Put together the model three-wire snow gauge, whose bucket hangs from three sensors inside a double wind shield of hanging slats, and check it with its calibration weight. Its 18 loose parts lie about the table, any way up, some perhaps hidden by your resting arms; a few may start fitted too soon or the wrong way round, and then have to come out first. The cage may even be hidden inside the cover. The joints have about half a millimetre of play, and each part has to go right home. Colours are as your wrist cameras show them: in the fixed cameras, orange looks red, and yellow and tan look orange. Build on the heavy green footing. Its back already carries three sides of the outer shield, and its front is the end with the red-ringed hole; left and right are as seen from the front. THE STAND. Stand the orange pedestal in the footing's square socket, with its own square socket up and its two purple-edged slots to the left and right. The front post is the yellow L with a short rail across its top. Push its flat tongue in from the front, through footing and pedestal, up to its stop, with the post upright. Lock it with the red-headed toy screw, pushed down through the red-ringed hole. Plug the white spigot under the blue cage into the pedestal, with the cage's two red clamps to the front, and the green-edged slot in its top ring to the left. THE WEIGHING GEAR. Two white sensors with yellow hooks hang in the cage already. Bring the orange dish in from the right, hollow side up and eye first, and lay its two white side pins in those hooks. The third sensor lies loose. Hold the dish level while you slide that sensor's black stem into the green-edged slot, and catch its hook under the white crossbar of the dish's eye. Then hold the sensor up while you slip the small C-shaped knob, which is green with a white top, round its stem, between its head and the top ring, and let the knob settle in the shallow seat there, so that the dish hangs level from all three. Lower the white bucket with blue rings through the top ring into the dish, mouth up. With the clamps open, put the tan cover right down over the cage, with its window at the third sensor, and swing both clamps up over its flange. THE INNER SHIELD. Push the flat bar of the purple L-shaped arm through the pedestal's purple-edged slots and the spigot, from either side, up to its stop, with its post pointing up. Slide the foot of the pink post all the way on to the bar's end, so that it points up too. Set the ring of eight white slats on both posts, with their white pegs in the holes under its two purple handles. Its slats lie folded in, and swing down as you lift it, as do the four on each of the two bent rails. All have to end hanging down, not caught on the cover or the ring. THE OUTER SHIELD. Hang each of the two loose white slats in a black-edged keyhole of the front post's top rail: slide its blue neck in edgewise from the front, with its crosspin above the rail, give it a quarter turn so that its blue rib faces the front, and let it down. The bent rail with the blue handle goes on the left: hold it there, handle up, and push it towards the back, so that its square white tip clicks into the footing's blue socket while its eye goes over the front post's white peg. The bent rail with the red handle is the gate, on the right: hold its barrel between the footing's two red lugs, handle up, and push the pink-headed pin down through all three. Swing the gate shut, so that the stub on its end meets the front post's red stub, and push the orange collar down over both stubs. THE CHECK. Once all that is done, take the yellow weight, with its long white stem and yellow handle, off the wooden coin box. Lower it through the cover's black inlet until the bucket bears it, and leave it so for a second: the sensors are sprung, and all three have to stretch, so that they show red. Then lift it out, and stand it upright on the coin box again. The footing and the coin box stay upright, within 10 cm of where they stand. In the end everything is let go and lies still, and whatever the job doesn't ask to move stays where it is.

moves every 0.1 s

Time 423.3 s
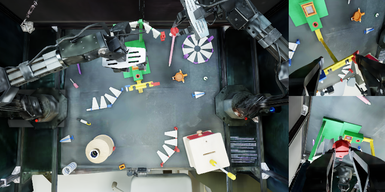C584 R531660334462592499541516410023 L493656294539592500592461499058

R498480504507499501490 L501494501505504500500
R499481503507499501490 L501495500505504500500
R499479502507499501490 L501496501505504500500
R499476502508499502490 L501497500505505501500
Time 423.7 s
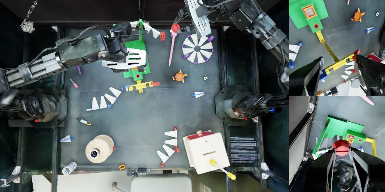C584 R531655335461592504542522412023 L493655293537593503593463493058

R500475502509499502490 L501497501506505501500
R500475503509499502490 L501497500506506501500
R499475504509499502490 L502497501506506501500
R499475503509499502490 L502496500505505501500
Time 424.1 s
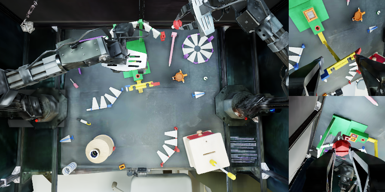C584 R532649335460591511542529414023 L493654293536593507593465486058

R499478503508499502490 L501498501505504501500
R499478502508499502490 L501500501505505501500
R499477502508498501490 L502500501505505501500
R499476502509498501490 L502500500506505502500
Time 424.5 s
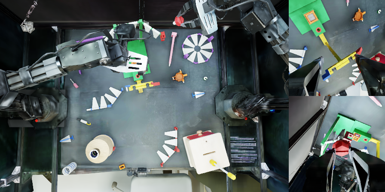C584 R532643336460590517543535416023 L493654292535593510593467481058

R499475501509498501490 L502500500506506502500
R500475501509498501490 L502500500506506502500
R500475501509498502490 L502501501506505502500
R501475501509498502490 L502502501506505502500
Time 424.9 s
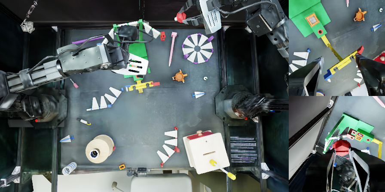C584 R532637336458588523543541420023 L492654292533593513592471474058

R500481501507499501490 L503502500504504502500
R494484500508494499490 L503502500507507504500
R488486498510488496490 L504503501511510506500
R487489497509488496490 L505504500511510506500
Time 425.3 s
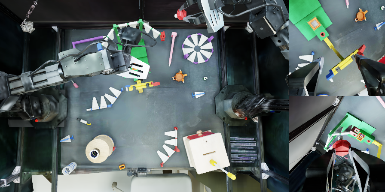C584 R531632335458587527550547427023 L493653291531593519591477465058

R487498498506490496490 L504504500510509505500
R487505500504490495490 L504503501509508504500
R487509500503490494490 L504503501509507505500
R486509499503490495490 L505503501509507505500
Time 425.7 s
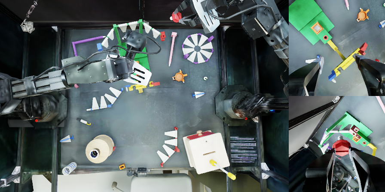C584 R527635334460588525561546435023 L493652290528592526588485455058

R489506500503493496490 L504504501507506504500
R489506500503493496490 L505503501507506504500
R488507499502491496490 L504503501508506504500
R487509498502490496490 L505502501508507504500
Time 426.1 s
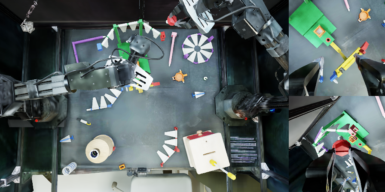C584 R523638333462590522569543441023 L494652289527591531585492448058

R487510497502490496490 L505502500509507504500
R488508498502492496490 L505502501508506504500
R488508498502492496490 L505502500508506504500
R488509497502491496490 L506501501508506505500
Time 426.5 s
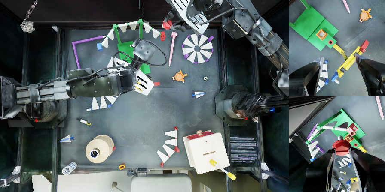C584 R520642331465592519576539448023 L495651289526589537582500442058

R488509497503490496490 L506500500509506505500
R487510496502490496490 L506499499509506504500
R489508497502491497490 L505500499508506504500
R489508497502491497490 L506500499508506504500
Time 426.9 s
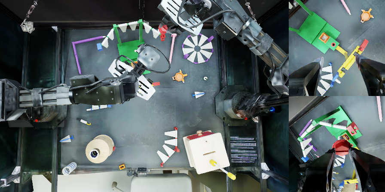C584 R516646329468593516583536457023 L496649287525587543578508438058

R489509497502491496490 L506501499508506504500
R487508496502490496490 L507501498509506505500
R487509496502490497490 L507500497509506505500
R489508496502491497490 L506501498508505505500
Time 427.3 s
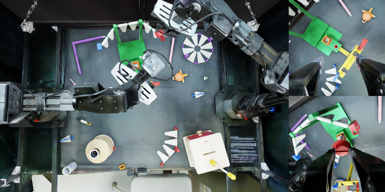C584 R513651327471595512589532466023 L497648286524584549573517434058

R489507496502491497490 L506502496508505505500
R489507495502491497490 L507504494509506505500
R488509495502490497490 L508505492509506505500
R488510495502490497490 L509504491509506505500
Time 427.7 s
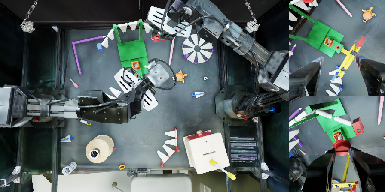C584 R511654325473596510592528474023 L499648283523581553569525432058

R489508497502491497490 L508505493508505505500
R491505497502493498490 L507508493506504505500
R492504498502493498490 L506511493504502505500
R492504497502493499490 L505514492503501505500
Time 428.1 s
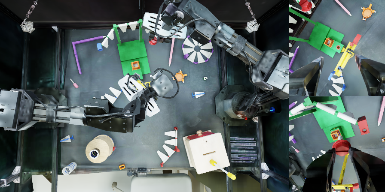C584 R508658323476597508595525482023 L500650280521579557564532431058

R492505497502493499490 L506514490503501504500
R492504497502494499490 L506514490502501504500
R492504497502494499490 L506515490502501504500
R492504497502493498490 L505515491502501504500
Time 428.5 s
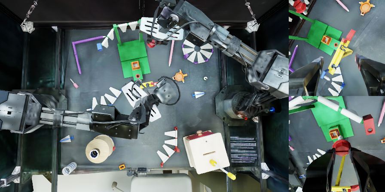C584 R506661322479597506597522489023 L502654275518580558561537430058

R492503497502493499490 L505514491502501504500
R493504497502494499490 L505514491502500504500
R493503497502494499490 L504514491502500503500
R493503498502494499490 L503515491502499503500
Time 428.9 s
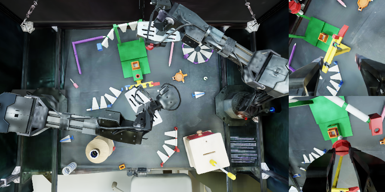C584 R505664320481598505598519495023 L502659271515580558559539430058

R493504497502494499490 L503515491502499503500
R493504497502493499490 L503516491502500504500
R492503497502493499490 L503515491501500503500
R493503497502494499490 L503515491501500503500
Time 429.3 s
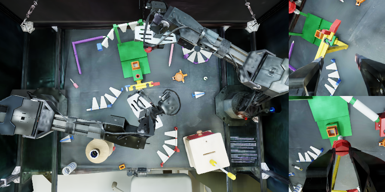C584 R503667318483598503599517502023 L503663268512580558558542430058

R493504497502494499490 L502515490501499503500
R494501499502495500490 L502512493
R494501498502495500490 L502512493501500502500
R494501497502494499490 L501513493501500503500
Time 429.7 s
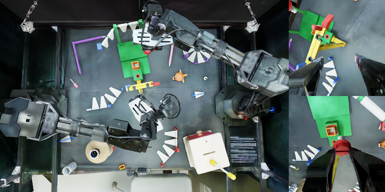C584 R502669317485599503599515507023 L503667265510581558557543430058

R493502496502494499490 L501516491501500503500
R493503496502493499490 L500516490502499503500
R492503496501493499490 L500516490502499503500
R493503497501494499490 L501516490502500504500
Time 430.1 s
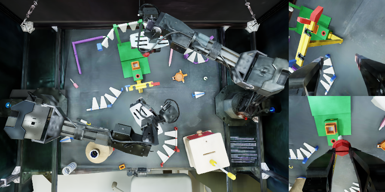C584 R501671315487599501598512513023 L502672261507581559556546431058

R493504497502494499490 L501515490501500504500
R493503496502494499490 L501515491501499503500
R494500497502495500490 L501511494
R494502497501494500490 L500512495503499502500
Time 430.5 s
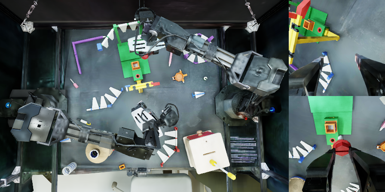C584 R499674314489599501598510519023 L502676258504581559555548431058

R494504497501493499490 L499514496505498503500
R492505495501492499490 L499516495506498503500
R492506493501492499490 L500517495506498503500
R492506493501492499490 L500517496506497503500
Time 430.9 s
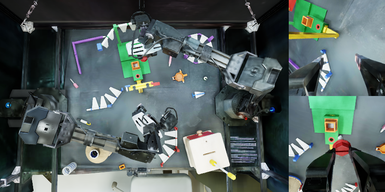C584 R498677311492600499596508527023 L502681255499578563555553435058

R492505494501492499490 L499517496506497503500
R493502496502494500490 L500511498504498502500
R493503495502493500490 L501508502506498501500
R493505494501492499490 L502507507508496500500
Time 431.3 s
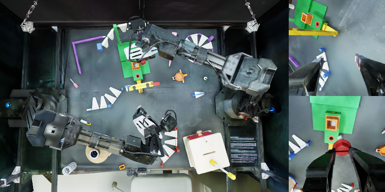C584 R497680309495600498594506534023 L501685255495574567555558440058

R492508493501491498490 L502508509510495500500
R492508491501490498490 L502509508510495500500
R492508492501490499490 L501508508509496500500
R492507492501491499490 L501506508509496499500
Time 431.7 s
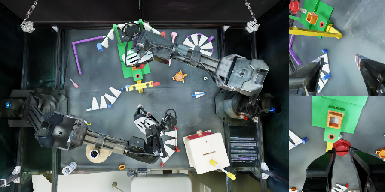C584 R495685306499600497590503543023 L501687257491568573558563449058

R493508492501491499490 L502505510510496499500
R493507491501490499490 L502504511510496499500
R493507492501490499490 L502504510510496499500
R492506493500491499490 L502503509509496498500
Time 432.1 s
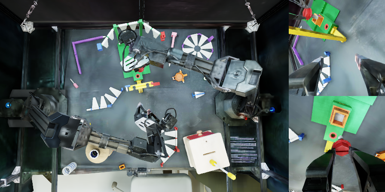C584 R494690302502600496585500553023 L501689259488560579561567458058

R494503495501494499490 L502502507507497499500
R494502496501494500490 L502502507506497499500
R494502496501494500490 L501501508507497499500
R495502495501494500490 L501501508507497499500
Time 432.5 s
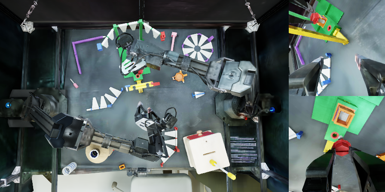C584 R493692301505600495582499558023 L502689261486555582563569464058

R495501495501494500490 L502501507506498498500
R495501496501494500490 L501502507506498499500
R495500497501495501490 L501501506506498499500
R495500497501495501490 L501501506505498499500
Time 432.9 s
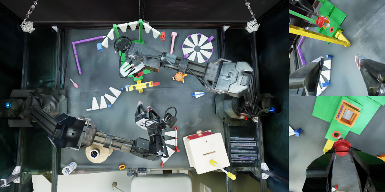C584 R493694299507600495579498561023 L502690262485551584564570469058

R495500497501495501490 L501501506505498499500
R495500497501496500490 L501501506505498499500
R495499497501496501490 L501501506505498499500
R495499497501496501490 L501500506504498499500
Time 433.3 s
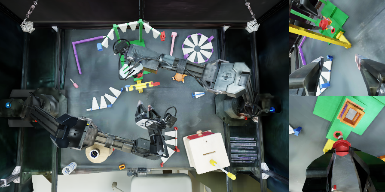C584 R493696298508600495576497565023 L502690263484548586565571473058

R495498498501496501490 L501500506504499499500
R496498499501497501490 L501501507505498499500
R496495500 L501501508507497498500
R496495500 L501502509508497498500
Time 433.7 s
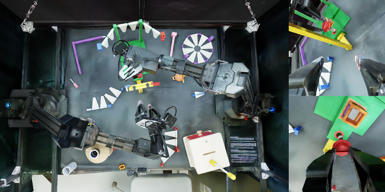C584 R492697297509599495575497566023 L502690264483544588567571477058

R496495501 L501502509508497498500
R496495501 L501501509508497498500
R497496500 L501501509508497498500
R498497500 L500501509508497498500
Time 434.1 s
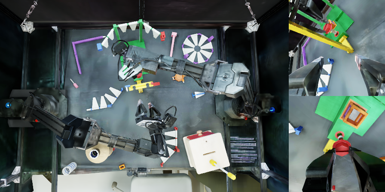C584 R492696297508600495575497567023 L502691265482539591568571483058

R499497500 L500500508505498499500
R499498500 L500499506503498500500
R499498501 L501499506
L500500506
